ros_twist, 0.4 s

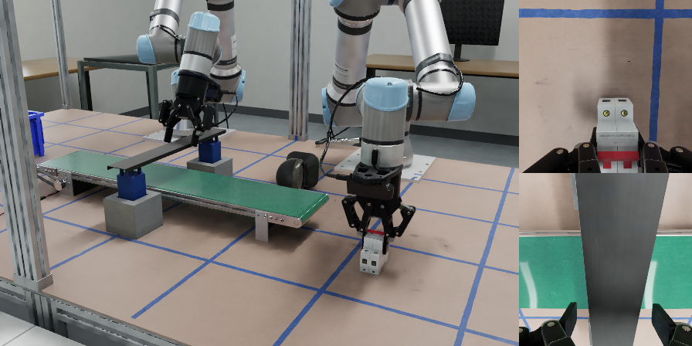R 553 1 156, 41 0 -91, 2 100 1, 78. L 649 528 43, 1 0 -100, 1 -100 0, 37. Camera 1584 780 505, -83 -45 -32, -48 88 0

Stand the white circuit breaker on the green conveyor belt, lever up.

right_twist: {linear: {x: -0.053, y: 0.012, z: 0.083}, angular: {x: 0.12, y: 0.04, z: -0.19}}
right_gripper: {position: 0.078}
left_twist: {linear: {x: 0.000, y: 0.000, z: 0.000}, angular: {x: 0.00, y: 0.00, z: 0.00}}
left_gripper: {position: 0.000}
